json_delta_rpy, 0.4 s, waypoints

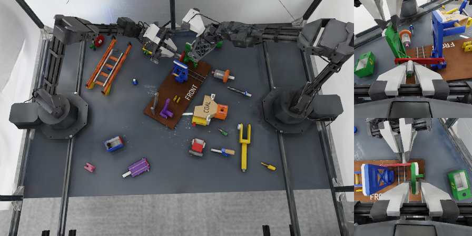R 238 -88 132, 28 40 -87, 84 -54 2, 15. L 252 -16 68, -46 -86 -24, -83 51 -24, 11. Camera -319 -13 968, 30 1 -95, -2 -100 -1

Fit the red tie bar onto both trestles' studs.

{"right": {"position": {"x": -0.1, "y": -0.1, "z": -0.1}, "rotation": {"roll": -0.1, "pitch": 0.0, "yaw": -0.1}, "grip": 0.23}, "left": {"position": {"x": 0.3, "y": -0.1, "z": -4.8}, "rotation": {"roll": 2.8, "pitch": 4.1, "yaw": 0.1}, "grip": 0.00}}
